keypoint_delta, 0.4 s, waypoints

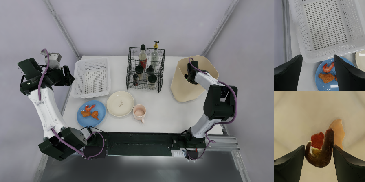R 354 780 478, 19 93 33, 87 -1 -49, 49. L -394 546 416, 8 56 83, 100 0 -9, 56. Camera 837, -1 86 51, 100 1 0

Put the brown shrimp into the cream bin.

R500500499489499506512499493 L500500500495500501504501500
